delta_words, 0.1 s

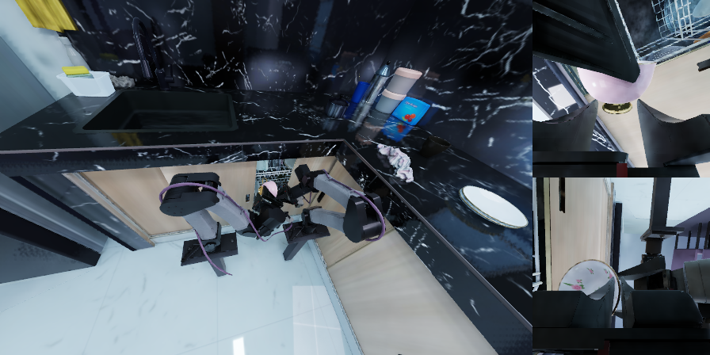R 101 589 417, -74 66 -11, 20 7 -98, 9. L 45 551 428, 13 12 98, -42 91 -5, 56. Camera 335, 8 72 69, 99 -11 0

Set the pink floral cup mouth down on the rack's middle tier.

R right 0 close 9 L left 1 tipaway 0 close 42
